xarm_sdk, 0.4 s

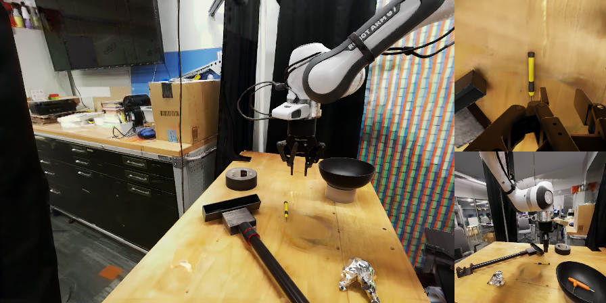R 569 -36 133, 1 0 -100, -95 -32 -1, 35. Camera 385 609 420, 54 -78 -32, -83 -55 -4
arm.set_servo_cartesian([568.8, -36.1, 132.9, -179.5, 0.1, -71.5])
arm.set_gripper_position(343)

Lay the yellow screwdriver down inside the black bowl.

arm.set_servo_cartesian([595.4, -11.8, 115.4, -180.1, 0.0, -67.5])
